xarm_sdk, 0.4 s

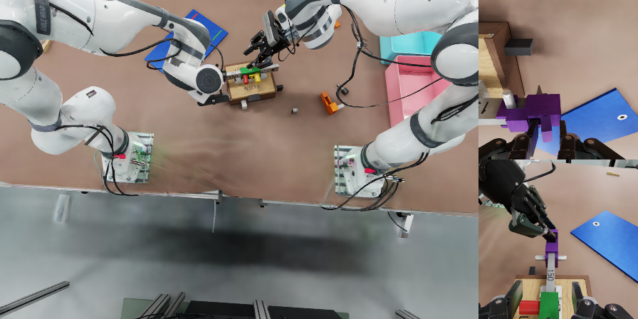R 346 6 202, -19 76 -62, 97 24 0, 57. L 296 162 149, 53 13 -84, -26 97 -1, 25. Camera -246 9 1035, 22 1 -98, 6 -100 0
right.set_servo_cartesian([345.7, 5.9, 202.1, 179.9, -51.6, 104.2])
right.set_gripper_position(568)
left.set_servo_cartesian([296.5, 161.7, 148.7, -179.0, 33.3, -164.7])
left.set_gripper_position(248)

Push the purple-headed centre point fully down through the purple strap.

right.set_gripper_position(563)
left.set_servo_cartesian([297.6, 155.7, 152.8, -178.1, 33.0, -164.5])
left.set_gripper_position(250)
